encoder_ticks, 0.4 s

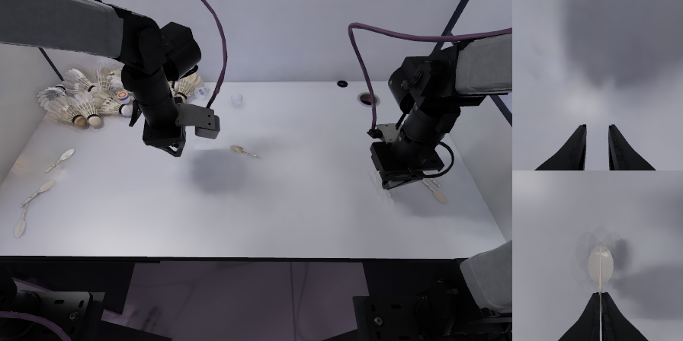R joints 3 92 48 -49 0 -3, 238 -298 36, -4 -1 -100, 10 -100 0, 1. L joints -31 112 78 -55 0 51, 308 122 57, 2 -2 -100, -99 -14 -2, 17. Camera -51 -51 495, 57 2 -82, 1 -100 -1
2083,3096,2599,1493,2053,2019,1,1690,3320,2933,1426,2051,2625,17

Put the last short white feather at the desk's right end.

1915,3010,2530,1499,2049,1691,0,1626,3437,3093,1363,2046,2718,18
